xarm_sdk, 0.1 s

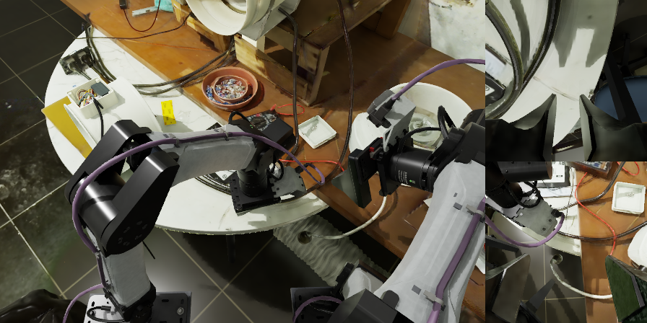R 195 -207 210, 66 56 -51, 65 -76 0, 87. L 218 -5 12, 3 -10 -99, -99 -15 -1, 25. Camera -118 5 697, 56 -2 -83, -3 -100 0
right.set_servo_cartesian([194.7, -206.6, 209.7, -179.7, -59.6, 40.2])
right.set_gripper_position(847)
left.set_servo_cartesian([217.7, -5.5, 12.3, -179.3, -5.9, -81.5])
left.set_gripper_position(249)

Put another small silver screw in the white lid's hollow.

right.set_servo_cartesian([194.5, -206.5, 209.5, -179.6, -59.6, 40.1])
right.set_gripper_position(850)
left.set_servo_cartesian([191.6, 12.4, 15.1, -182.7, -3.3, -84.7])
left.set_gripper_position(257)
